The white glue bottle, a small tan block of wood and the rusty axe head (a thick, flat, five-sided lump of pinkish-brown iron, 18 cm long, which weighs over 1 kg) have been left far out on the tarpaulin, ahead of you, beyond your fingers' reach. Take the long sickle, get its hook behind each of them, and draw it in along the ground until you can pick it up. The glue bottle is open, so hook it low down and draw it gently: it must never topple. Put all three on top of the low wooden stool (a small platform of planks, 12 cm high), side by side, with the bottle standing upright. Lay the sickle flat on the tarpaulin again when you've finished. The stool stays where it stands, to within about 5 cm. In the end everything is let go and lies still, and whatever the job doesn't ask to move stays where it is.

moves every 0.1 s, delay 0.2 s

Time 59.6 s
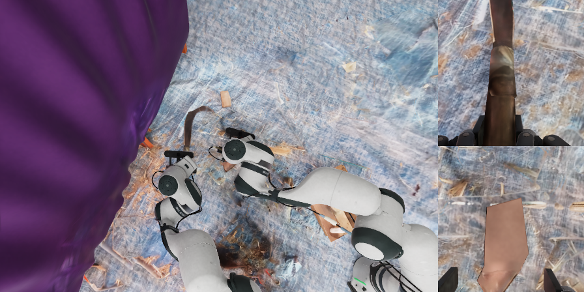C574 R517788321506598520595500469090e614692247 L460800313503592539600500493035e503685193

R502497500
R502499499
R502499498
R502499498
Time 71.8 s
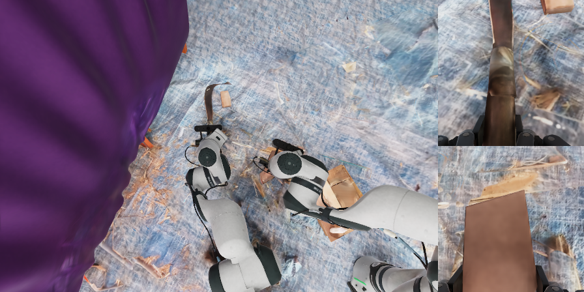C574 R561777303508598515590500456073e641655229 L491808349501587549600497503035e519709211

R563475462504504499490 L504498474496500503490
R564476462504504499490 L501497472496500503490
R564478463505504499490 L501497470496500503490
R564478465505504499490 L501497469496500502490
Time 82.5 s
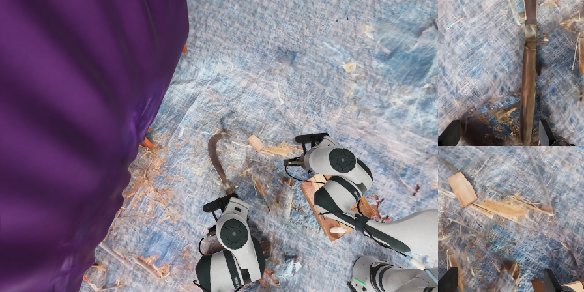C574 R578759309497598521599501513090e651646211 L508753247499600508593498537089e545643137

R463539537499484500494 L493490489
R462540537499484500500 L494495491
R462540537499484499500 L495498493
R462540536499484499500 L494499494
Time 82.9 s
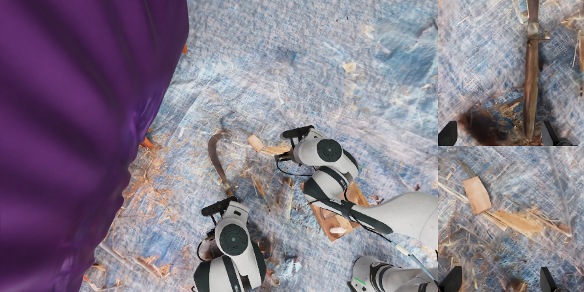C574 R571765316494598520597501524084e646650221 L507750245499600508593498537089e546643133

R462540536499484499500 L494499494
R463540535499485500500 L496498495
R465538532499486500500 L498498497
R469535528500487500500
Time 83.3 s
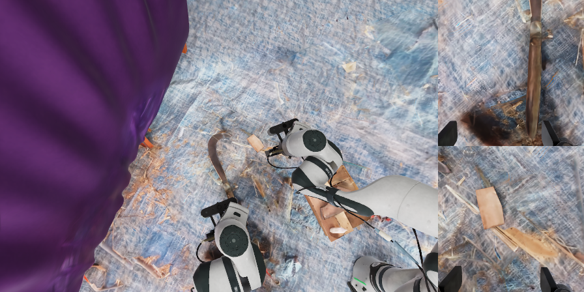C574 R563773325491598519593501538084e641657232 L506750244497600508593500537089e546643132

R473531524500489500500 L502500501
R477527519500491499500 L503501502
R482522514500493499500 L502501503
R485520511499493499495 L501501503
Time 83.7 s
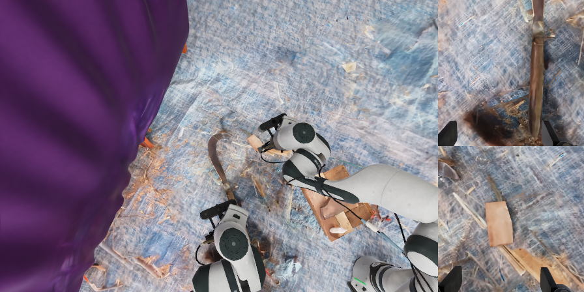C574 R556780332489598518588501547084e637665241 L505749243497600508593500537089e546643131

R487519509499494499495 L500501502
R488519508499494499500 L499501502
R489520508499494498500 L499501502
R489521507499494498500 L499501502
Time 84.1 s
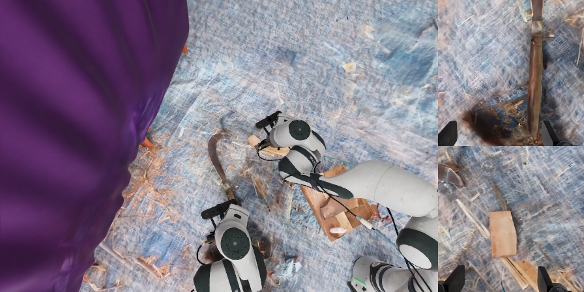C574 R552782335487598518586502550079e635668244 L506750243497600508593500537089e546643131

R490521507499495498500 L499501502
R491520505498495498500 L499501502
R493518503498496498500 L499501502
R495517502498496498500
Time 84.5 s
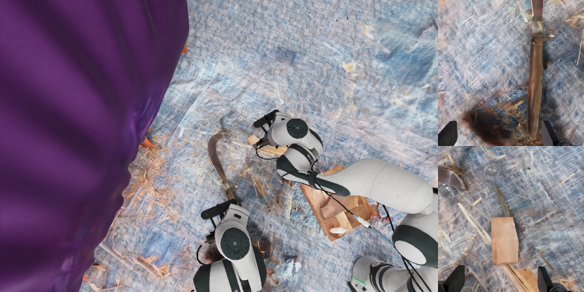C574 R550783337487597518585502553079e634671246 L506750243497600508593500537089e546643131

R496515500498497497500
R497515499498497497500
R497515499498497497500
R498515498498497497500
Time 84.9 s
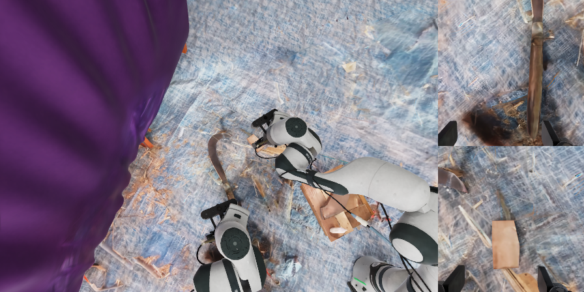C574 R549784338486597518585502553079e633672247 L506750243496600508593500537089e546643131

R498513499499498498500
R499509500
R500504501
R502500502
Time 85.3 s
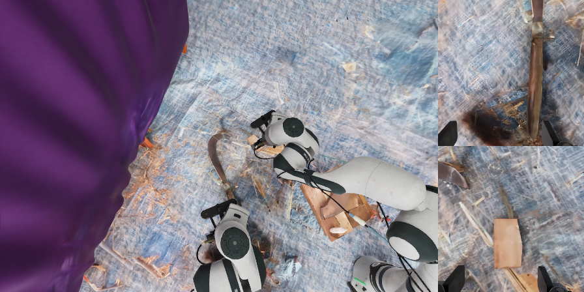C574 R549787337487598516583502555079e633673248 L506750244496600508593500537089e545643131

R502498502
R502498501
R502499500
R502499499
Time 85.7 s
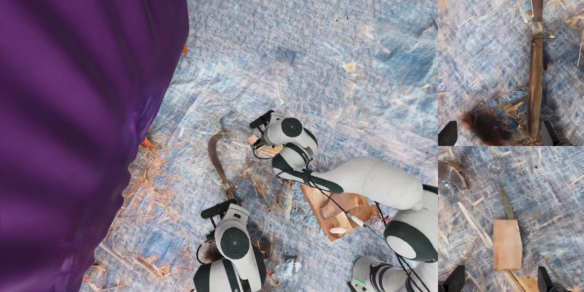C574 R548788338488598517583501555079e632674248 L506750244496600508593500537089e545643131

R501499498
R501499498
R501499498
R501499498
R502499498
R501509500
R500519501
R498533503
R495544506500499500500
R491545508
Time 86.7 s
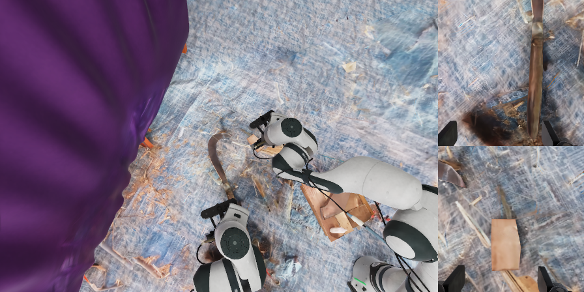C574 R549790338489598516583500556079e631675248 L506750244496600508593500537089e545643131

R488541512
R487533513502500503500
R487527514502501503500
R488523513502501503500
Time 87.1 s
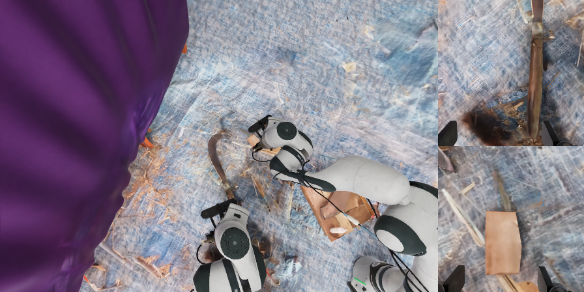C574 R550802337491598515582500557079e629681251 L506750244496600508593500537089e545643131

R488522513502501503500
R488521512502501503500
R488521512502501503500
R489516511502501503500
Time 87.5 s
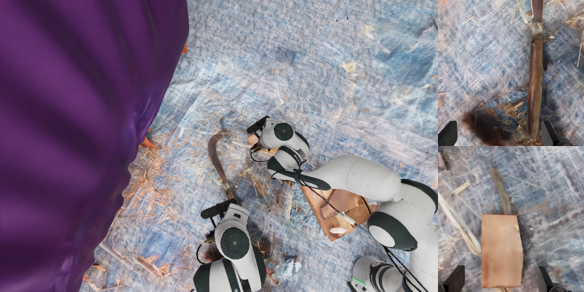C574 R549808338491599514582500557079e627685254 L506750244496600508593500537089e545643131

R490512510502501503500
R491507509502501503460
R491505509502501503460
R492504508502501503460
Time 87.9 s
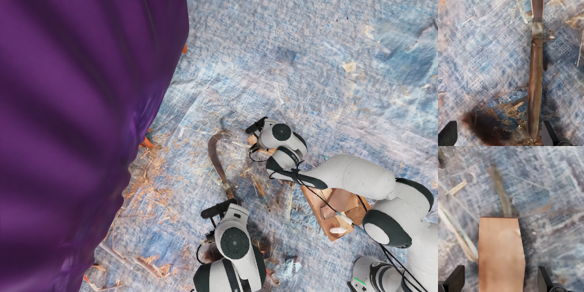C574 R548811339491599514582500557077e626688255 L506750244496600508593500537089e545643131

R492505507502501503460
R493505506502501503460
R495505504501501502460
R497505502501501501460
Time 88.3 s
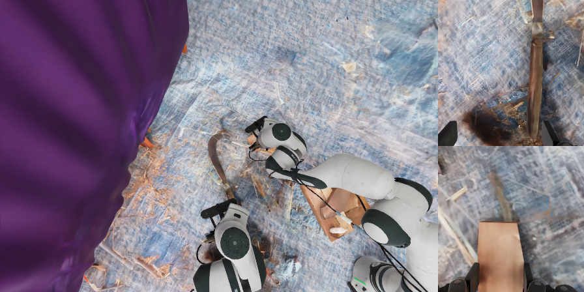C574 R547811341489598515582500557049e626689255 L506750244496600508593500537089e545643131

R499505500500501501460
R499505500
R500505499
R500505499
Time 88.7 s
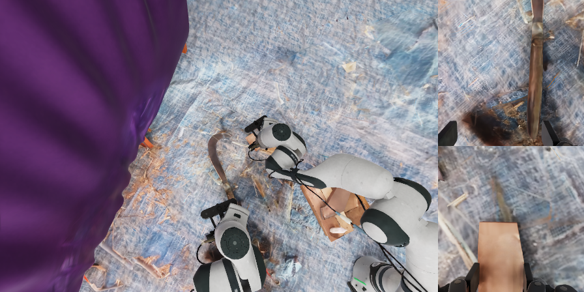C574 R546811342488598517583501556049e626689255 L506750244496600508593500537089e545643131

R500505499
R500496499
R500486499
R504467495500503500490
R508447491500506500490
R515429484499509500490
R523418474498511499490
R525436471497509498490
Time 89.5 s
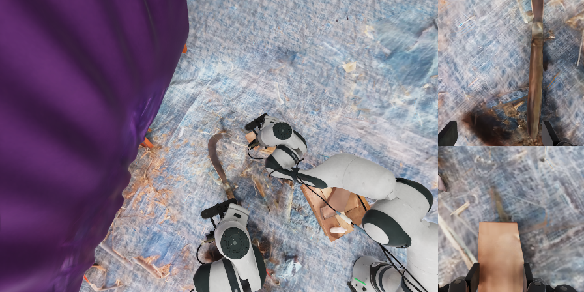C574 R545806344487597519585501553049e627687254 L506750244496600508593500537089e545643131

R533441461495513498490
R539445454495518498490
R546451449495523498490
R540462456495517498490
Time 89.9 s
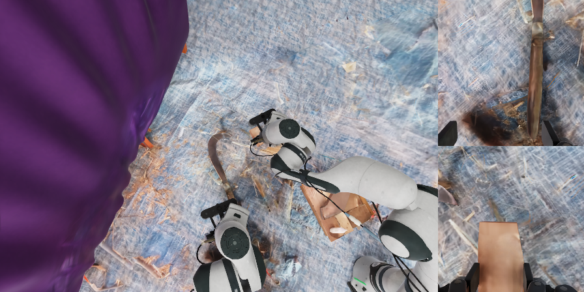C574 R548787341488597522590501544049e630675247 L506750244496600508593500537089e545643131

R543466454495519498490
R544470452495521498490
R546471449496523498490
R540474454496518499490
